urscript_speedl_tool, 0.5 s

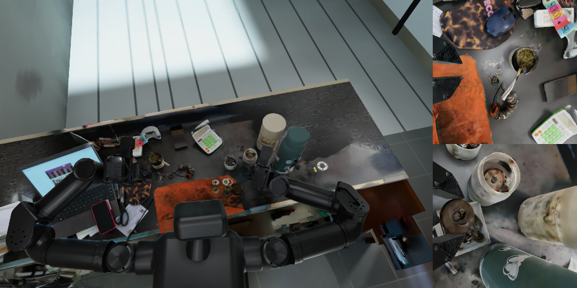R 214 1196 514, 16 87 47, 95 1 -33, 51. L -297 1071 429, 17 95 25, 99 -17 -2, 18. Camera 1276, 0 87 48, 100 0 0

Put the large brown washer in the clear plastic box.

speedl(in_tool([0.010, 0.028, 0.053, 0.00, 0.06, -0.02]), a=5) # right
rq_move(156) # right
speedl(in_tool([0.000, 0.000, 0.000, 0.00, 0.00, 0.00]), a=5) # left
rq_move(211) # left
